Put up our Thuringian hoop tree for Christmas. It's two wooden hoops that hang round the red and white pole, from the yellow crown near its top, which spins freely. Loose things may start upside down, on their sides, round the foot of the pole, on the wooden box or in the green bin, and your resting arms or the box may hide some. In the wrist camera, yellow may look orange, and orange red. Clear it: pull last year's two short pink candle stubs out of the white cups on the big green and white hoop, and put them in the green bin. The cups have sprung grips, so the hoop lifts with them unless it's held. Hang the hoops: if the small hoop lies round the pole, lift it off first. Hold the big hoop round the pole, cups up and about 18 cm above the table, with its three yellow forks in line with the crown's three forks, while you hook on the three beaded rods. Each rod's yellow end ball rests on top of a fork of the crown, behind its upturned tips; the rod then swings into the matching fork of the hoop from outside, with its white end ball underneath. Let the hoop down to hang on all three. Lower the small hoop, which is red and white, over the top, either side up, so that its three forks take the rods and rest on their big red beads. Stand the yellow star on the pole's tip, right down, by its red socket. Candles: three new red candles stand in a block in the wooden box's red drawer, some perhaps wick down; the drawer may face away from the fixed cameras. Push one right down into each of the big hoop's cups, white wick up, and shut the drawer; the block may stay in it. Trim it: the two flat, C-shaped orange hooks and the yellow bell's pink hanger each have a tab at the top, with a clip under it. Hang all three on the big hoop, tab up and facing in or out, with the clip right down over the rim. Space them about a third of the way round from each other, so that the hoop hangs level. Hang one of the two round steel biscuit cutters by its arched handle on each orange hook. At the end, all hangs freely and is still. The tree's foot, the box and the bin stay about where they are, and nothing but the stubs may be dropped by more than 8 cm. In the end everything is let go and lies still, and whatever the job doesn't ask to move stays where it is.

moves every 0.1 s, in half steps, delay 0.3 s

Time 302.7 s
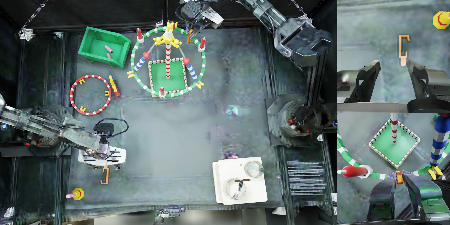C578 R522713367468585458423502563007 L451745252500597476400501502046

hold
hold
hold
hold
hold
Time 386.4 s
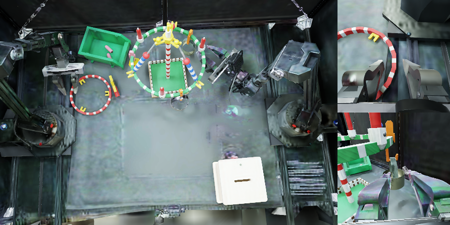C578 R537731361423492564564500577028 L406759324507573432400501491032

L491514479
L491512481
L491512481
L491512481
L491512481
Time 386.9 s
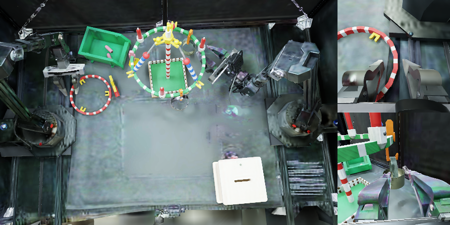C578 R537732361423493564564500577028 L407760324507574433400501490032

L491512481
L491512481
L491512481
L491512481
L491512481
L491514481
L491512481
L491512481
L491512481
L491512481500502502500
L491514481506502502500
L491512483510502503500
L489508485512502503500
L487504491508500502500
L487502491
L487502491
L487502491
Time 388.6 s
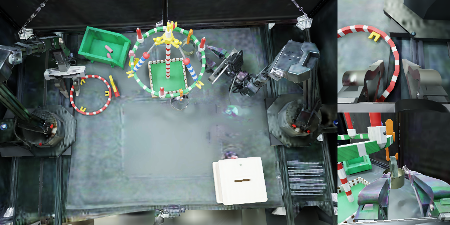C578 R537732361423493564564500577028 L407762323507578438400502491031

L487502491
L487502491
L486502493
L486502493
L487502491
L487502491
L486502493
L486502493
L486502493
L487502491500502504468
L487502491500502504468
L492500496500500502481
L496500498500498500493
L498500500500498500493
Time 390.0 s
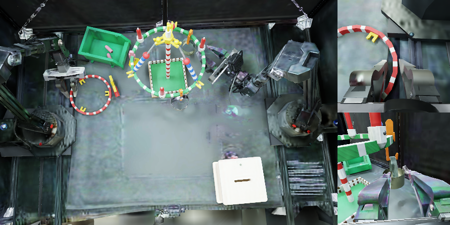C578 R537732361423493564564500577028 L406762322506578438400501492013

L500500500500500500493
hold
hold
hold
hold
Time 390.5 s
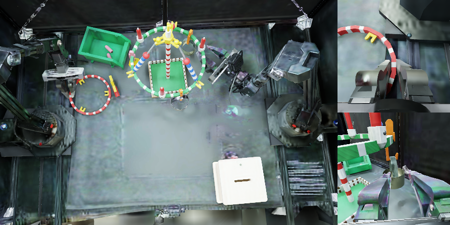C578 R537732361423493564564500577028 L405762322506578438400501492007

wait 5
R517476477502496502500 L500476500
R533452454504492504500 L500454500
R536428438507488508500 L504432500502496498493
R530420432507486508500 L508424502502494498493
R519410429509484511500 L518410503504488496493
R511404427511484513500 L526398502504484494493
R489390423513482515500 L542380501506476492493
R473380424515480517500 L554370499506470492493
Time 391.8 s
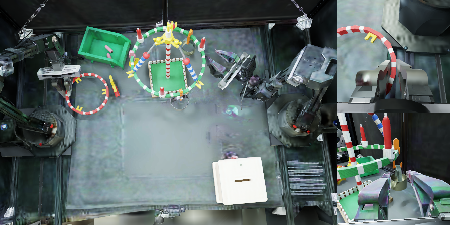C578 R544721351420488559559500580028 L406751320507578438401500490007

R458370429515480517500 L568364506506468492493
R450368435513480517500 L579364511507468490493
R457400455509486515500 L591368514507470490493
R468434472507492510500 L599370518507470490493
R481468489504496504500 L605372519504468492493
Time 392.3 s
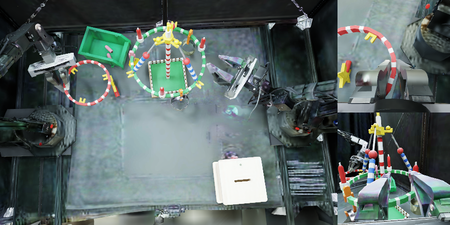C578 R541696335415474545548497588028 L415726319522580444405503467007

R488480495 L607372519502468492493
R492488499 L607370515505468490493
R492488499 L606366511505468490493
R492490499 L602364506507468490493
R492490499 L600362502507466490493
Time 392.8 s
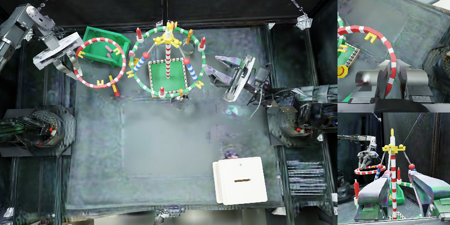C578 R537687330414469540543497590028 L436700322538580454419505442007

R494492500 L604364503505464490493
R496496500 L606368503504462492493
R496498500 L602390504502466494493
L598410504500472494493
L592430506498476496493
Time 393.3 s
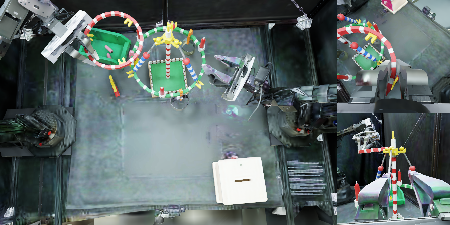C578 R536685330414468540543497590028 L457672324552580469441508420007

L588442506496478496493
L586456503496480498493
L586464501496480498493
L592472500496478498493
L600478498496476498493
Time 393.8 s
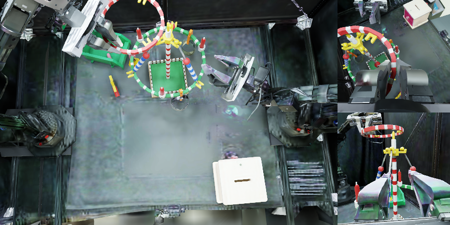C578 R536685330414467539543496590028 L476656325558579480461506408007

L598496498498478496493
L590510496498482496493
L568530494500486496493
L550546495500490496493
L528564494
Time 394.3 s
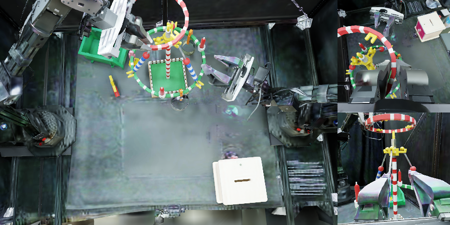C578 R536685330414468539543496590028 L495655326560579488479501402007

L510566493
L501560492502500494493
L501558492502502494493
L501558492502502494493
L501556490502502494493
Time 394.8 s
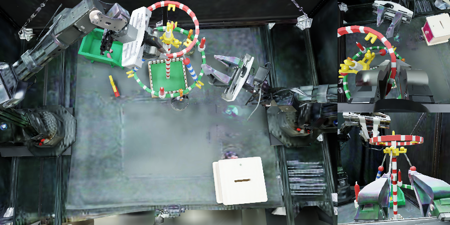C578 R536685330414468539543496590028 L503669326561579491486500401007

L503530490
L505502490500502494493
L502490494
L502486496
L502486496
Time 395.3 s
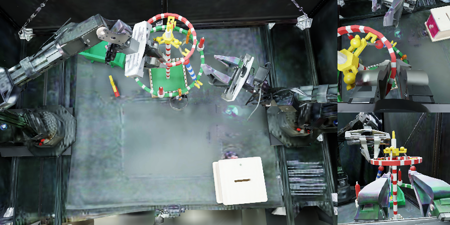C578 R536685330414468539543496590028 L503683325561579492486501401007

L502484496
L502484496
L502488498
L502494498
L502494498
